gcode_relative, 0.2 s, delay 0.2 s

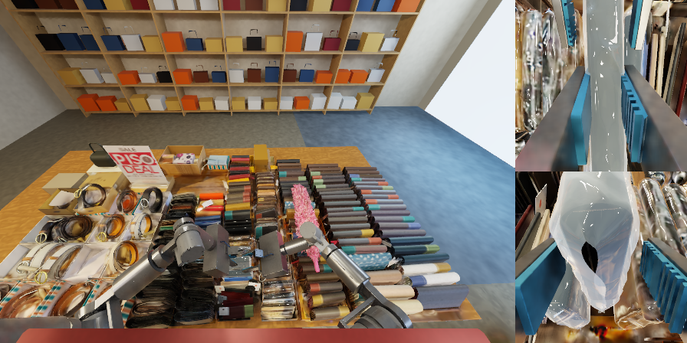R 297 40 94, -8 83 -56, 100 7 -4, 48. L 291 86 136, 3 -34 -94, -99 -12 1, 16. Base. Camera 58 -1 841, 71 0 -70, 0 -100 1

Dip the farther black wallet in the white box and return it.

T1 G91 G1 X0.6 Y-0.6 Z-0.2 A0.0 B0.0 C0.0 S48.0
T2 G91 G1 X-0.1 Y0.1 Z-19.8 A0.0 B0.0 C0.0 S8.4
